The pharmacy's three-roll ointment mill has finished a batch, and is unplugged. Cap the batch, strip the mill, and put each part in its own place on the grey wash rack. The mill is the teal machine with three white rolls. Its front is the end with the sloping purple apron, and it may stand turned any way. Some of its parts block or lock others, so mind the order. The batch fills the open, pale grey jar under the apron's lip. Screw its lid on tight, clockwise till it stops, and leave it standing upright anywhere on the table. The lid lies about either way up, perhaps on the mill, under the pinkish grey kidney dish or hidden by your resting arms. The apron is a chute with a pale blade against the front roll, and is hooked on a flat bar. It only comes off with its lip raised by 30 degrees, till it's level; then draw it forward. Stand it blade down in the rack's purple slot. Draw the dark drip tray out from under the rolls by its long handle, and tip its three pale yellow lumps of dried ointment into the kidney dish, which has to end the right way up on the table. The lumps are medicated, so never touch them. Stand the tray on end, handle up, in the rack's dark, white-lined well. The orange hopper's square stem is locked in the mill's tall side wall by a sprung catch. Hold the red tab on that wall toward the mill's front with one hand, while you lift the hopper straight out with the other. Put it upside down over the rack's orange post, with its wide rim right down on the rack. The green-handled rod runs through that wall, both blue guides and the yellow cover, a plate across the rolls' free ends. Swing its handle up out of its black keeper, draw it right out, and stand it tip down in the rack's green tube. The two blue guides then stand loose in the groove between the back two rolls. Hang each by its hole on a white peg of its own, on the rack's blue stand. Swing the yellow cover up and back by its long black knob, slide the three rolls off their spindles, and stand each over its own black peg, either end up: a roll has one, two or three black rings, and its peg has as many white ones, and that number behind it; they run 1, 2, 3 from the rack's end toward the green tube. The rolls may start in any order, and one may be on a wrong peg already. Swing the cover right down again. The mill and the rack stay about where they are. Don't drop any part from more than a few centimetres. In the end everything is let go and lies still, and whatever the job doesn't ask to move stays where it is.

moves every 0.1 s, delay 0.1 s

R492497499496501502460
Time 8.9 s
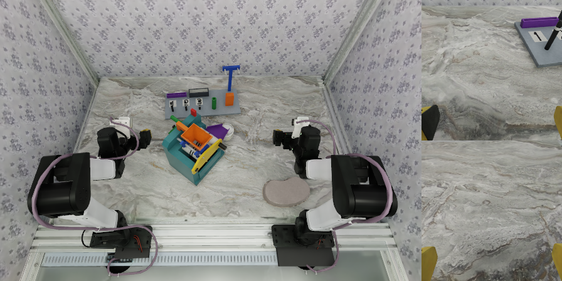C559 R580697378504548588600498497093 L424695382513544589599493489093

R483494498492502503460
R474488498487504505460
R468478501486506506464
R468477499483509507474
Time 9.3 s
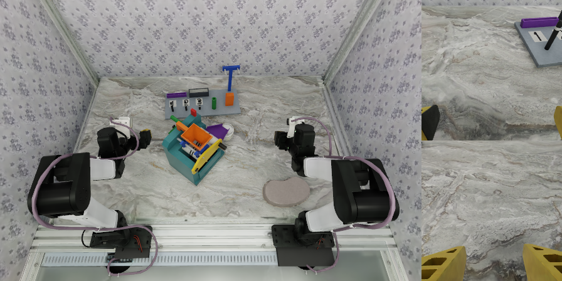C559 R571695378501557582600501498028 L424695382513544589599493489093

R469484493478511508491
R469490487474512508500
R468491484473512508500
R481499484478510505500
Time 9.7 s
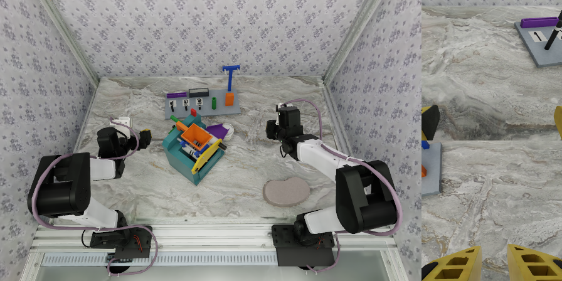C559 R560688380499568573599509493019 L424695382513544589599493489093

R480504482476510504500
R478505481473510504500
R479500486479508503500
R475494486480508505500
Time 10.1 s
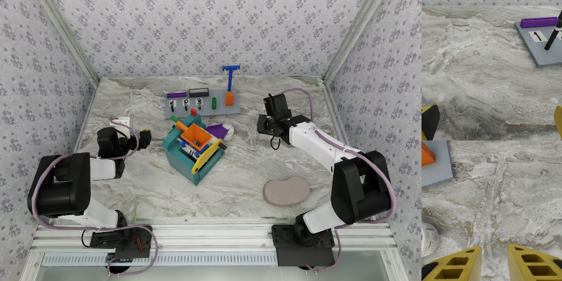C559 R549685379498582557598513484019 L424695382513544589599493489093

R473495482476509505500
R477497485480507504500
R472495483478507505500
R471495478475507506500
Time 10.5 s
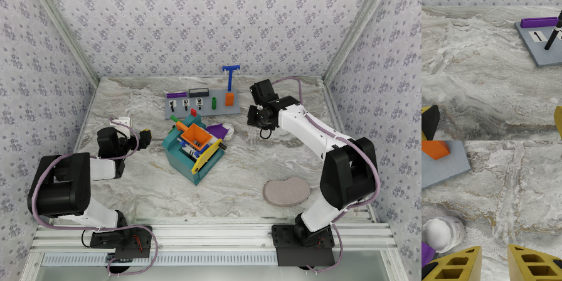C559 R541682378496590544596515477019 L424695382513544589599493489093

R476496482479506505500
R472495480477506505500
R471495475473507505500
R476496480478506504500
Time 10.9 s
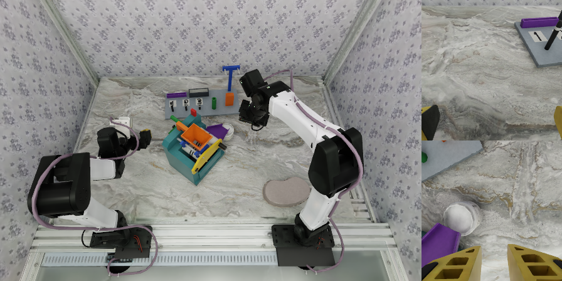C559 R532678379492595529593517469019 L424695382513544589599493489093

R476497477478505504500
R479497473476505503500
R479496478478505503500
R480501478480504502500
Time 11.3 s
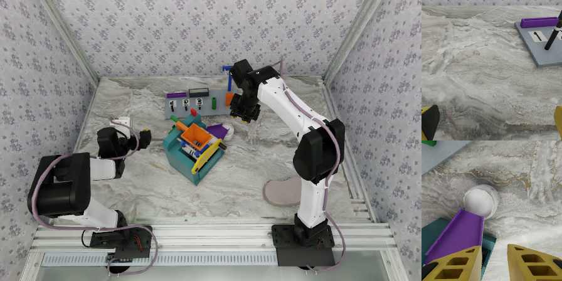C559 R524675379487597518591519464019 L424695382513544589599493489093

R485506475480504501500
R487507478482503500500
R491506481486503500500
R495508482489502499500
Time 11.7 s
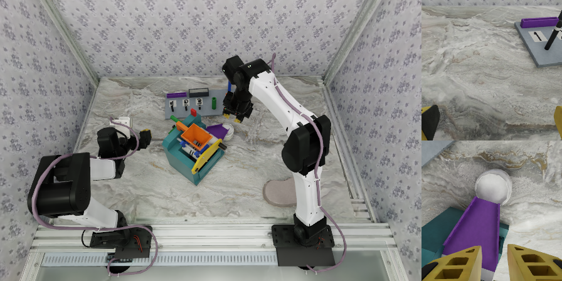C559 R518675377484598508590518459019 L424695382513544589599493489093

R497509484491501499500
R497511486492501498500
R497514487492501498500
R497516488492501498500
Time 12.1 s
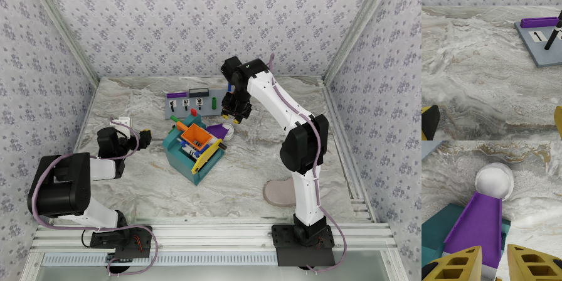C559 R517676376483598506589518458019 L424695382513544589599493489093

R498517488492501498500
R498515490493500498500
R498513490494500498500
R498511490494500498500
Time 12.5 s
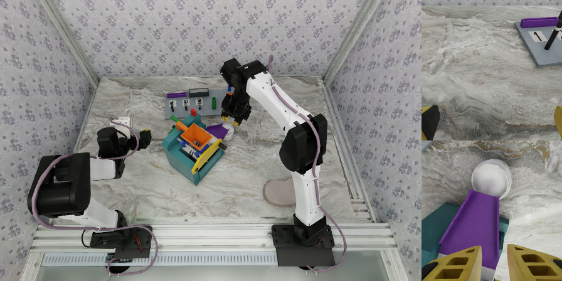C559 R517677376483599504589517457019 L424695382513544589599493489093

R498511490494500498500
R498510491494500498500
R498509492495500499500
R500506493496501499500
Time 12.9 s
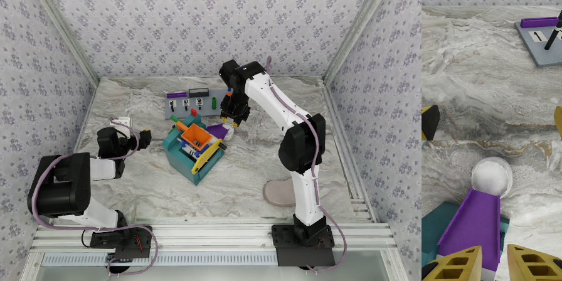C559 R516680375484599501589515458019 L424695382513544589599493489093

R502502495
R502499496
R502499497
R502499497
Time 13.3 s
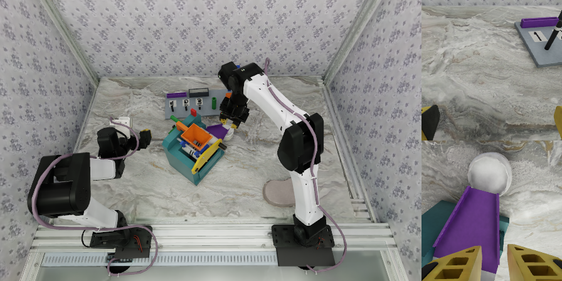C559 R516680374484599500589514456019 L424695382513544589599493489093

R502499498
R501499498
hold
hold
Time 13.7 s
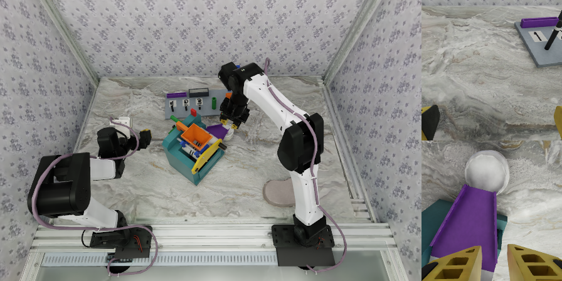C559 R516680374484599499589514456019 L424695382513544589599493489093

hold
R499502499
R498505498
R498507498
R496506501
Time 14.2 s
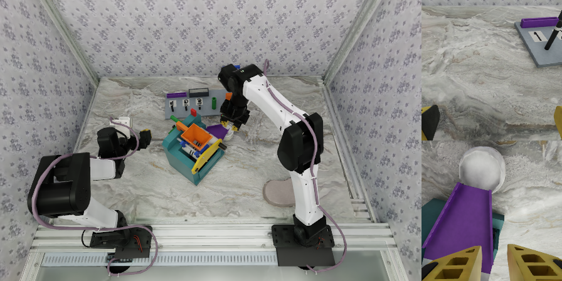C559 R517683371486599495589510456019 L424695382513544589599493489093

R495504505504499502500
R494502507505499502500
R493501508506500502500
R493502507506500502500
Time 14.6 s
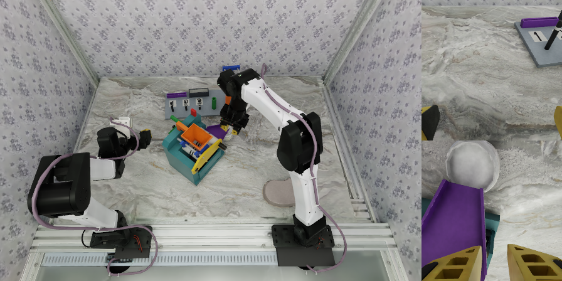C559 R517686370487599494589509456019 L424695382513544589599493489093

R494503507506500502500
R495502508506500502500
R495501509507500503500
R494500509507500503500
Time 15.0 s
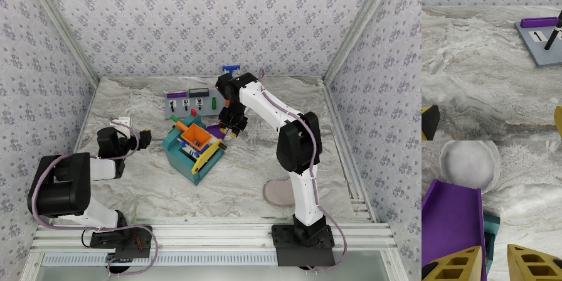C559 R516690370488599494589509456019 L424695382513544589599493489093

R495499507506500502500
R495502507505500502500
R494505507505500501500
R494506507505500501500
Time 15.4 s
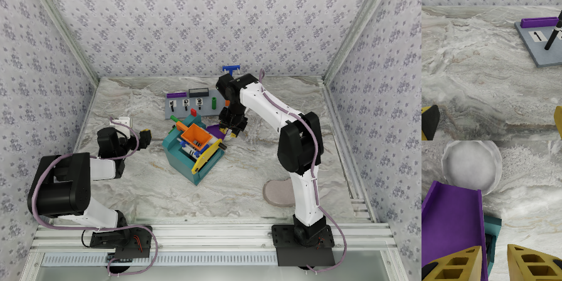C559 R516690370487599495589510456019 L424695382513544589599493489093

R494505507505500501500
R496501507505500501500
R497498509505500502500
R497497509505500502500
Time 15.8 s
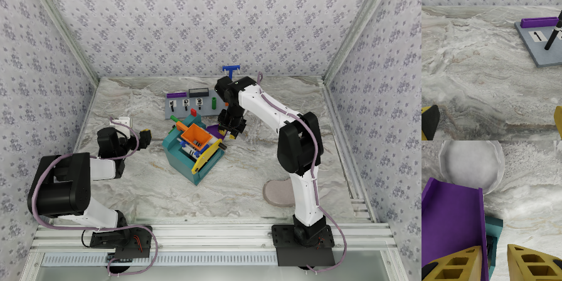C559 R515692369487599495589510456019 L424695382513544589599493489093

R497497509505500502500
R498497507504500501500
R499497505503500501500
R500497503
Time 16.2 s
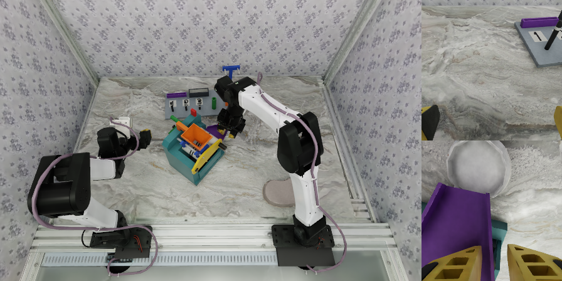C559 R514692371485599498589512457019 L424695382513544589599493489093

R501497502
R501496501
R502496501
R502496501
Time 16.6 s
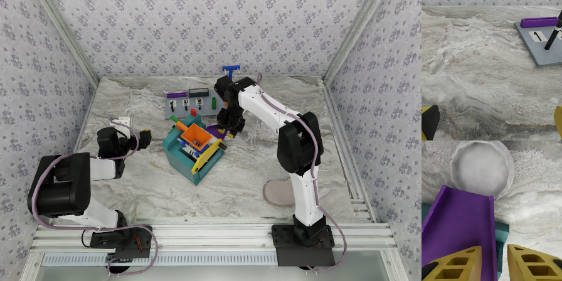C559 R514692371485599498589512457019 L424695382513544589599493489093

R501496500
R501496500
R501496500
R501496500
R501497500
R501497500
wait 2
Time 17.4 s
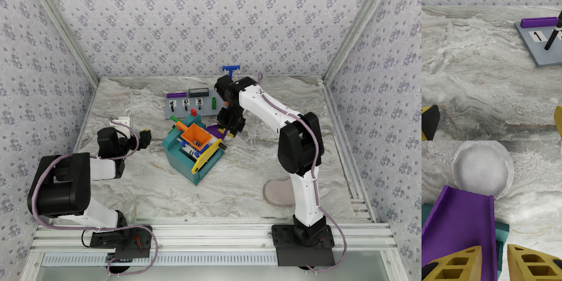C559 R514691371485599499589513457019 L424695382513544589599493489093

R500500499500500500482
R500500499500500500482
R500500499500500500495
hold
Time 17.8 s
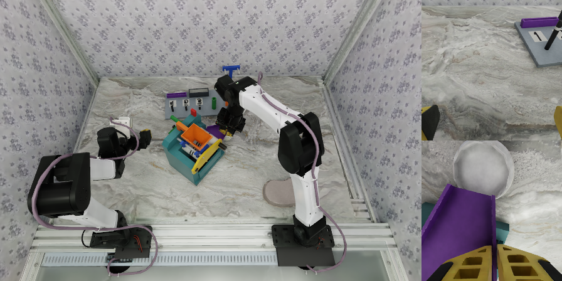C559 R514691371485599499589513457003 L424695382513544589599493489093

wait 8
R500499501503500497499
R501496501506500495499
R502494502509500492499
R502493502510500491499
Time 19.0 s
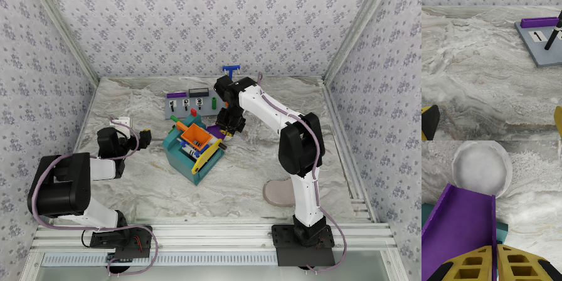C559 R515691371488599502590512457003 L424695382513544589599493489093

R501493503511500491499
R501492503512500492499
R501492503512500491499
R501492503512500491499
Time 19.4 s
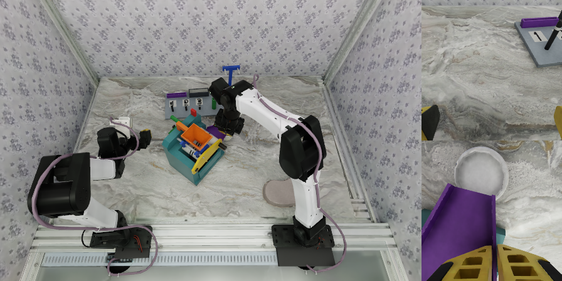C559 R515689371496599512590508458003 L424695382513544589599493489093

R501493503512501491499
R501493503512501491499
R501493503512500491499
R501493503512500491499
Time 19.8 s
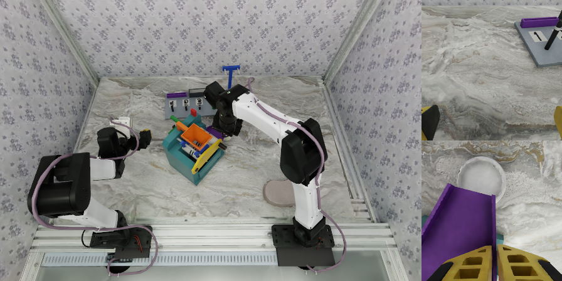C559 R515688371505597522591505459003 L424695382513544589599493489093

R501493503513500491499
R501493502513500490499
R502493504512500491499
R503494506510500492499
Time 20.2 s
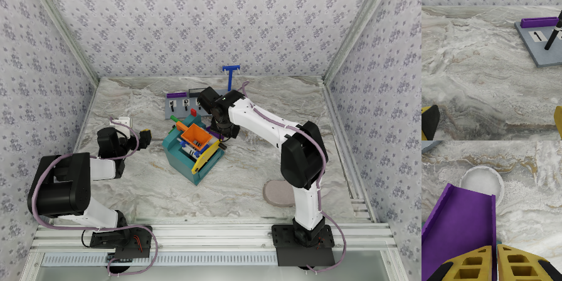C559 R514687370513594532591502459003 L424695382513544589599493489093

R509495512507500494499
R513495517505501496499
R516496520504500497499
R514496519504500497499
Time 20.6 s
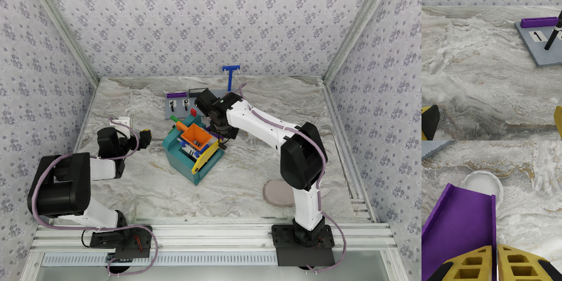C559 R514686371514593534592501460003 L424695382513544589599493489093

R517495521504500496499
R519494522504501496499
R513494519503499497499
R507494516503498498499
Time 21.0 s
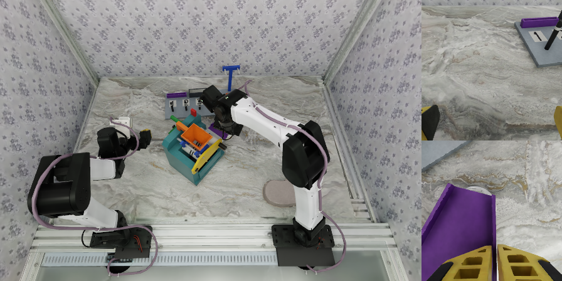C559 R519686374516592535591500458003 L424695382513544589599493489093

R505494515503498498499
R504493516503498498499
R504493517503498499499
R503493516503498499499
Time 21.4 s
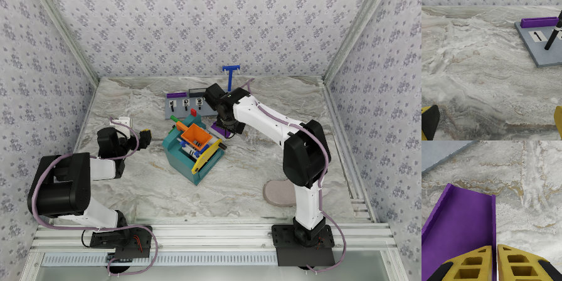C559 R521686376517592535591500458003 L424695382513544589599493489093

R501495514503498499499
R499495512503498499499
R498495511503498499499
R498495511503498499499
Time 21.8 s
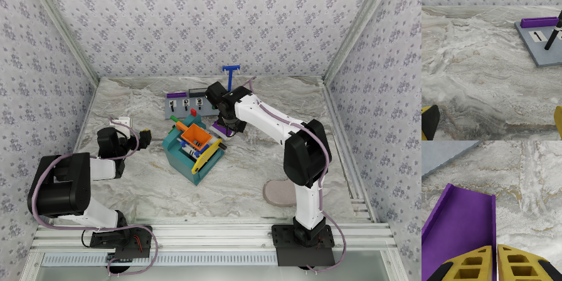C559 R522685377517592535591499458003 L424695382513544589599493489093

R498495511503498499499
R499497510
R500501506
R501505503
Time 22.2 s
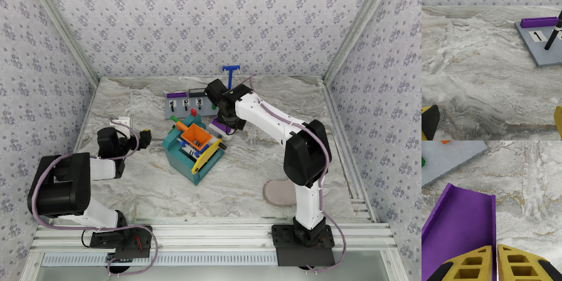C559 R522683379516591538591501459003 L424695382513544589599493489093

R500506502
R500507501
R500506501
R500503500
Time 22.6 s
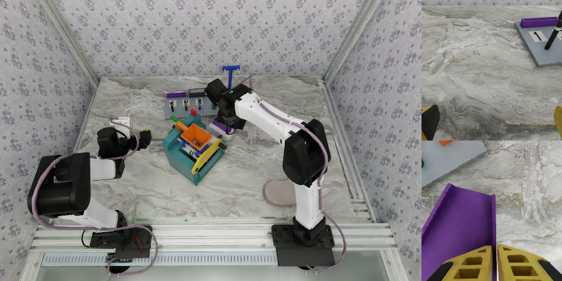C559 R522684379517591538592499460003 L424695382513544589599493489093

hold
hold
hold
R505487506504497497499 L503489511498502495460
R510473511509494493499 L506479523496503491460
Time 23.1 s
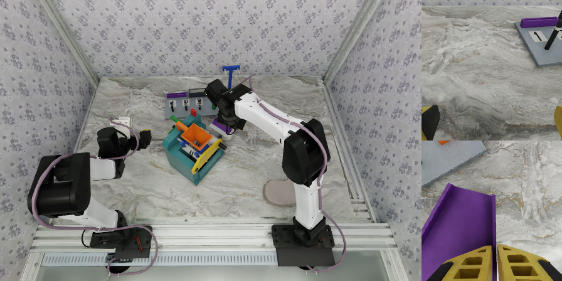C559 R522684379518591538592499460003 L424696382513545588599493489083

R511460516514489490499 L513461535494505486460
R509450518519486489499 L518448541493506482464
R505446517520485491499 L521452531490506482474
R503445514520485492499 L523461520487506482492
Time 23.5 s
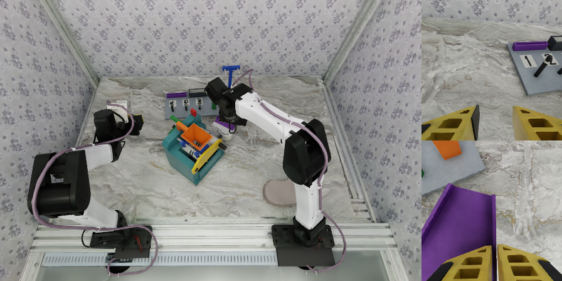C559 R525678385523584549595491471003 L426681395522544587597480486018

R502452510518486492499 L522470511485505484500
R500462507516487492499 L525470508485505484500
R497466506516487492499 L527467507486505484500
R494466506516487492499 L526468506486504485500
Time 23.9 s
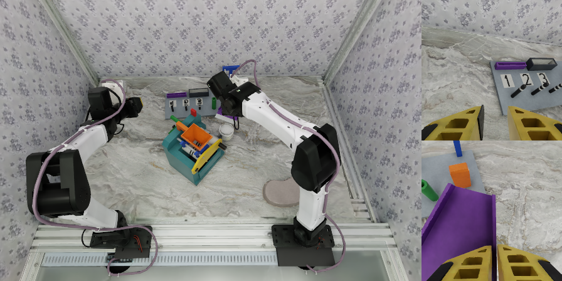C559 R527670388524575562597485481003 L431668401531548582593465486018

R490463505517486493499 L526469504485504485500
R487461505518486494499 L525470503484503485500
R487461504517486494499 L525471501484503485500
R485461504518487494499 L525469498483502484500
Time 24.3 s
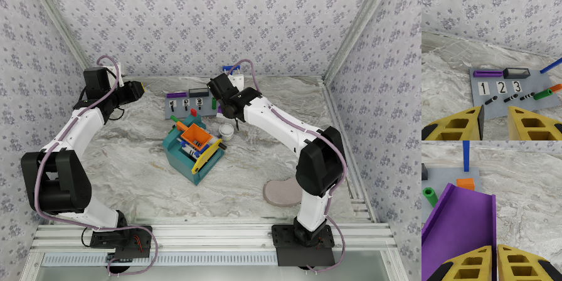C559 R525666390522568570597478491003 L436657404537550578588454488018

R484461504518487494499 L526469495483502484500
R483461503518487495499 L525469493483501485500
R482460503518487495499 L526469490482501485500
R481459503519487495499 L526469488482501484500
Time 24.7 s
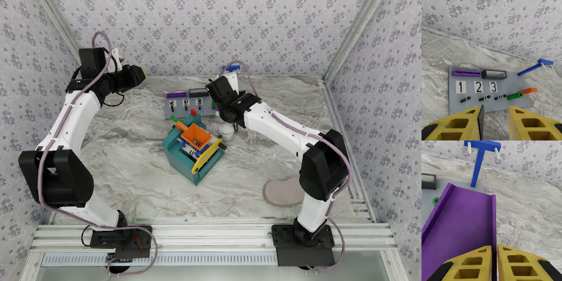C559 R522662392519558579595468501003 L441644405543553573581442494018

R481459503519487496499 L526471487482501484500
R479459502519487495499 L528473484482502485500
R478457502520487496499 L531473483482503485500
R477456501520487496499 L532474482482503485500
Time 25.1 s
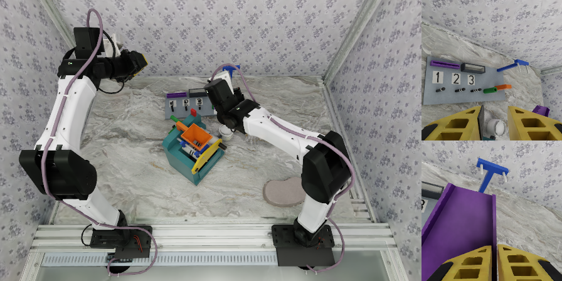C559 R518659394514548587590458508003 L447631404550554568573431501018

R475455500521487496499 L537478481483505486500
R473452500521486496499 L541482480484507487500
R474454500520487497499 L539489481486507490500
R470452501521486496499 L538495486487507492500
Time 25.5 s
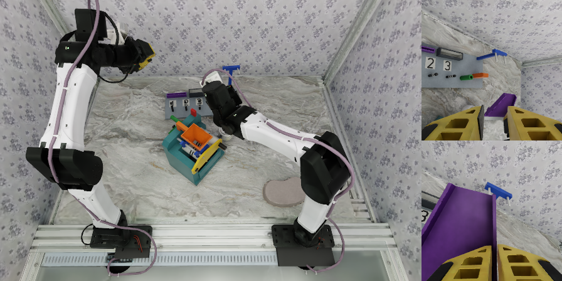C559 R511653396507535594583446514003 L458620400560554559563423506018

R466453501523485494499 L537499491489506493500
R460455502524483492499 L531505499491505495500
R454460503524482491499 L526512503493503496500
R451467505522482490499 L516510503495502498500
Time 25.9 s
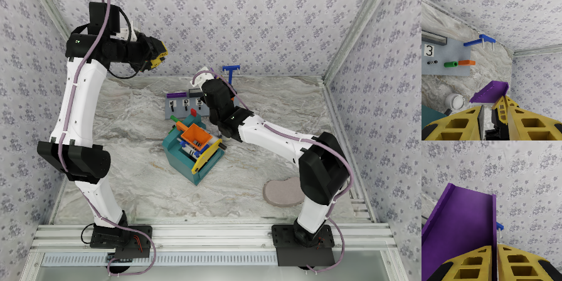C559 R505644398500519598576436513003 L467620399564555554560421509018

R452471505520482491499 L510506501497502498500
R456466503519483494499 L507504501
R466461499517486500499 L506503502
R470458498516487502499 L506503502
